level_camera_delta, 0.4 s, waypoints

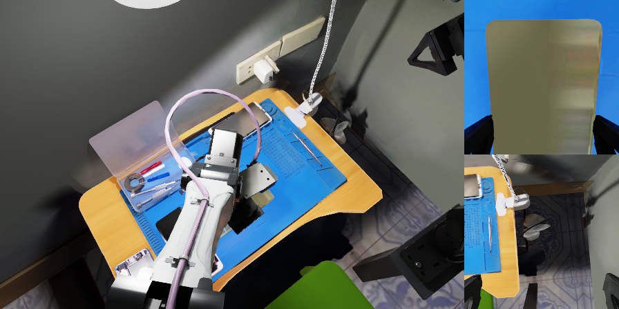R 336 401 385, -24 88 41, 85 -2 53, 90. L 12 679 207, 21 96 17, 59 1 -81, 74. Camera 707, 0 90 43, 100 0 0

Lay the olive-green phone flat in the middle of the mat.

R500500500 L500507495498500500489
